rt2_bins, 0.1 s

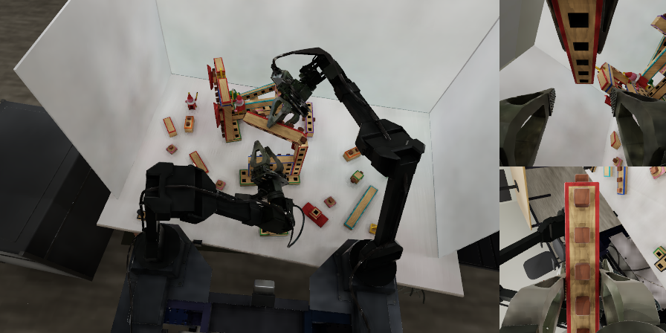R 310 -3 344, -63 59 -50, 21 -50 -84, 31. L 257 22 313, 95 29 13, 26 -47 -84, 55. Camera -197 31 996, 50 3 -87, 7 -100 1

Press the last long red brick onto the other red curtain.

0 128 128 128 128 128 129 255 129 128 128 128 128 128 48
